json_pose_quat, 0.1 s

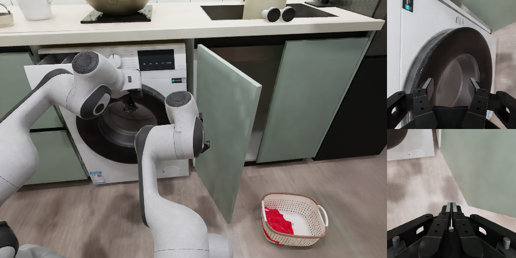R 263 -281 555, 30 -18 -94, -18 -97 13, 2. L 451 -62 703, 65 -21 -73, -75 -3 -66, 54. Camera -336 -197 1157, 78 -10 -62, -13 -99 0
{"right": {"position": [0.263, -0.281, 0.555], "rotation": [0.079, 0.981, -0.081, 0.158], "gripper": 0.002}, "left": {"position": [0.451, -0.062, 0.703], "rotation": [0.177, -0.642, 0.674, -0.321], "gripper": 0.054}}

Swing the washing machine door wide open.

{"right": {"position": [0.266, -0.274, 0.492], "rotation": [0.043, 0.993, -0.047, 0.095], "gripper": 0.001}, "left": {"position": [0.483, -0.101, 0.693], "rotation": [0.198, -0.601, 0.736, -0.242]}}
